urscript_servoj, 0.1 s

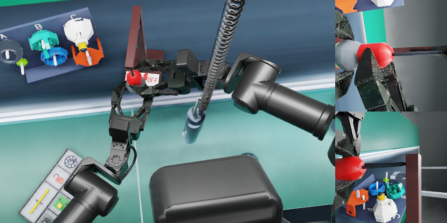R joints -46 -32 72 -85 -42 3 26, 468 104 228, 20 92 -35, 98 -21 1, 42. L joints 5 32 -39 -99 20 -10 24, 471 100 180, 95 -26 -16, -27 -96 -3, 54. Camera 69 50 1217, 29 -3 -96, -11 -99 0
servoj([-0.7942, -0.5653, 1.2550, -1.4798, -0.7252, 0.0548, 0.4488]) # right
rq_move(142) # right
servoj([0.0911, 0.5611, -0.6827, -1.7240, 0.3539, -0.1812, 0.4260]) # left
rq_move(110) # left

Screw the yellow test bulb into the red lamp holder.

servoj([-0.7560, -0.5918, 1.2456, -1.5525, -0.7367, 0.0775, 0.3390]) # right
rq_move(182) # right
servoj([0.1070, 0.4595, -0.6921, -1.7295, 0.2852, -0.1351, 0.5994]) # left
rq_move(145) # left
